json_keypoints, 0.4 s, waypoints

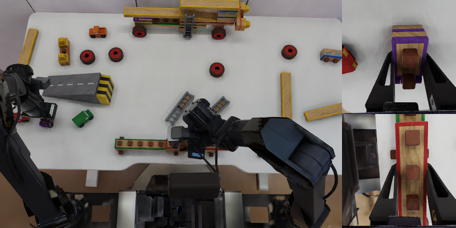R 203 -7 56, 1 50 -87, 100 -2 0, 31. L 300 439 22, 0 0 -100, -9 -100 0, 31. Camera -1 33 954, 32 0 -95, 0 -100 0
{"right": {"points": [202.3, -67.1, 160.1, 177.5, -6.5, 56.4, 228.8, -7.4, 56.2]}, "left": {"points": [300.0, 438.2, 141.6, 297.2, 413.2, 21.5, 301.9, 464.0, 21.7]}}

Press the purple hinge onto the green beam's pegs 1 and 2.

{"right": {"points": [201.0, -68.8, 172.2, 168.8, -7.7, 68.5, 235.9, -9.0, 68.6]}, "left": {"points": [294.4, 424.9, 175.5, 292.1, 415.4, 55.5, 295.5, 435.1, 55.5]}}
